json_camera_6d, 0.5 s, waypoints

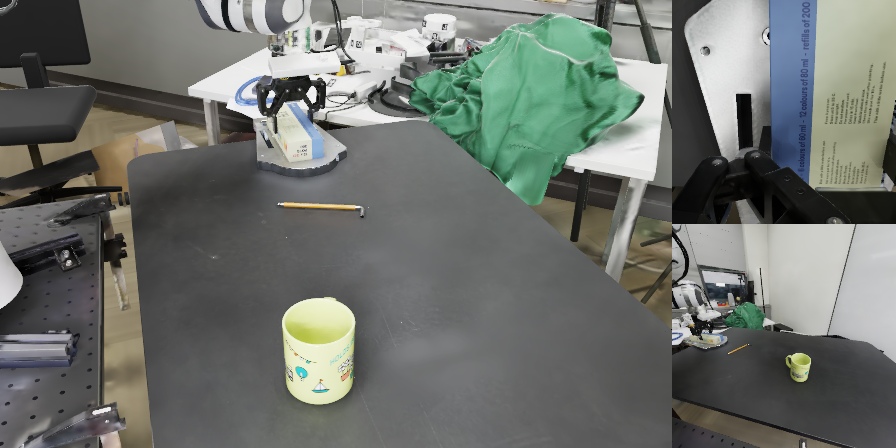R -91 -203 1352, 0 85 52, -95 17 -27, 72. Camera 585, 0 -85 -53
{"arm": {"position": [-0.091, -0.203, 1.352], "rotation": [0.314, 0.494, -0.811, -0.949, 0.165, -0.267], "gripper": 0.072}}

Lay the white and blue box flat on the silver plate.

{"arm": {"position": [-0.092, -0.205, 1.350], "rotation": [0.314, 0.492, -0.812, -0.949, 0.166, -0.267], "gripper": 0.088}}
